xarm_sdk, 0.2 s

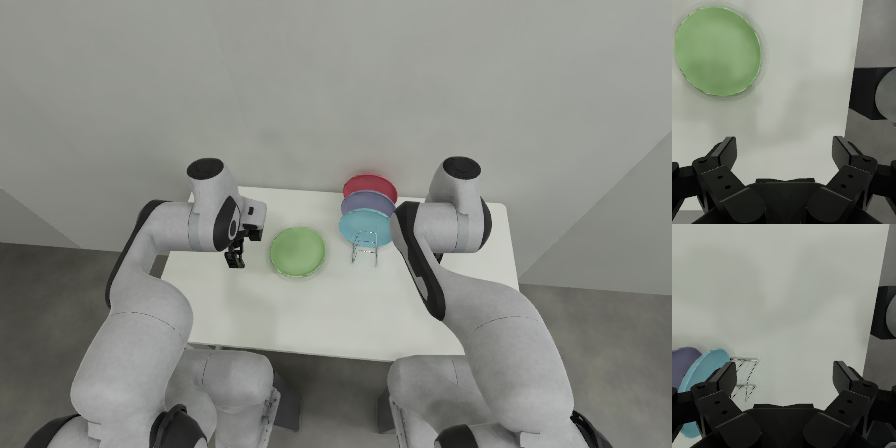R 331 -241 304, -1 1 -100, -100 1 1, 85. L 321 240 299, -3 1 -100, -100 3 3, 85. Camera -115 -35 1181, 51 3 -86, 3 -100 -2
right.set_servo_cartesian([331.1, -240.8, 303.6, 179.6, 0.6, -90.5])
right.set_gripper_position(850)
left.set_servo_cartesian([320.9, 240.1, 298.8, 178.0, 0.2, -91.6])
left.set_gripper_position(850)

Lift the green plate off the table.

left.set_servo_cartesian([325.4, 240.1, 293.3, 177.5, -0.2, -89.7])
